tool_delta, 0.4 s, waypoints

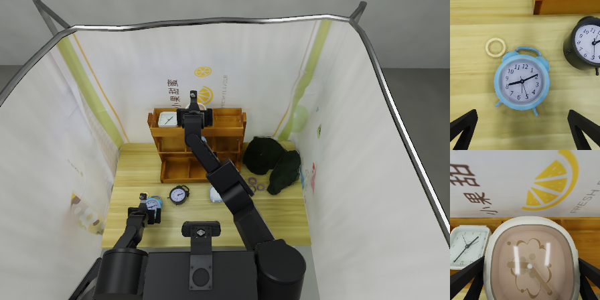R -100 892 712, -4 65 76, 100 2 3, 92. L -333 1269 421, 2 84 54, 100 0 -3, 99. Camera 1355, 2 85 52, 100 -3 0

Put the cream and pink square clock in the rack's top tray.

R500499504498497499459 L500500500500500500501
